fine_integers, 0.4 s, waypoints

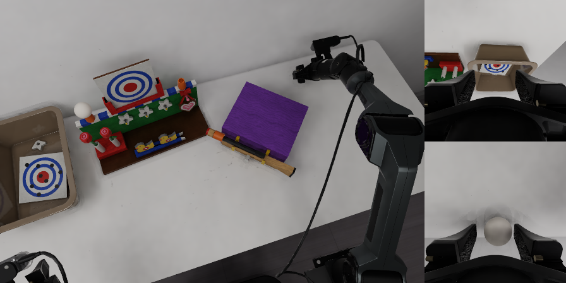R 578 -468 23, 58 -2 -82, 3 100 0, 58. L 201 332 209, 61 12 -78, -16 99 3, 55. Camera 130 -7 767, 37 -11 -92, -30 -96 0
57818,-46792,2311,368,25256,-113,5822,20050,33174,20944,-1892,24609,1052,5545

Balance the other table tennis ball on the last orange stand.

57832,-46680,2284,345,25276,-131,5290,20052,33174,20936,-1892,24613,1051,5608
